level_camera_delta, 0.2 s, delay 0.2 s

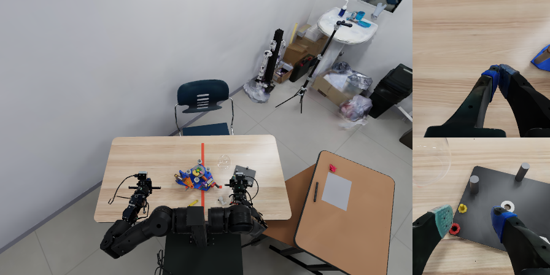R 191 1306 515, 5 51 86, 100 -2 -5, 38. L -327 1142 435, 1 63 77, 100 0 -1, 0. Camera 1359, -1 85 53, 100 1 0

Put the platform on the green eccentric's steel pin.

R504505511502503501501 L500500500
